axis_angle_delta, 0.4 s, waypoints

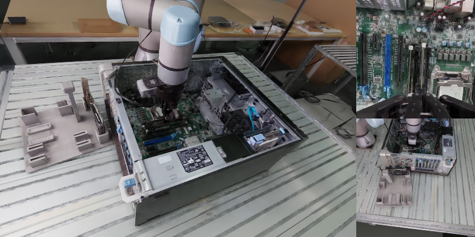R 391 -80 56, -4 5 -100, -100 -5 4, 2. Camera 744 -279 491, -57 40 -72, 40 90 18

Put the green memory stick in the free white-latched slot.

position: -0.1 0.0 -0.6; rotation: -0.83 0.53 -0.17 0.1; gripper: 0.0
